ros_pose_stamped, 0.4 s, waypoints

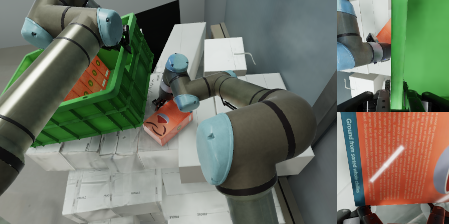R 655 154 39, 13 31 -94, -76 64 10, 74. L 632 237 379, 25 -32 -91, 0 94 -33, 20. Camera 5 -5 874, 59 12 -80, 8 -99 -10
right_pose: {position: {x: 0.6553, y: 0.1538, z: 0.0391}, orientation: {x: -0.411, y: 0.896, z: 0.113, w: 0.125}}
right_gripper: {position: 0.0741}
left_pose: {position: {x: 0.6318, y: 0.2374, z: 0.3792}, orientation: {x: -0.023, y: 0.978, z: -0.168, w: 0.124}}
left_gripper: {position: 0.0200}

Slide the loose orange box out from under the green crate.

right_pose: {position: {x: 0.6341, y: 0.1078, z: 0.0438}, orientation: {x: -0.344, y: 0.935, z: 0.048, w: 0.064}}
right_gripper: {position: 0.0739}
left_pose: {position: {x: 0.6318, y: 0.2374, z: 0.3792}, orientation: {x: -0.023, y: 0.978, z: -0.169, w: 0.124}}
left_gripper: {position: 0.0004}
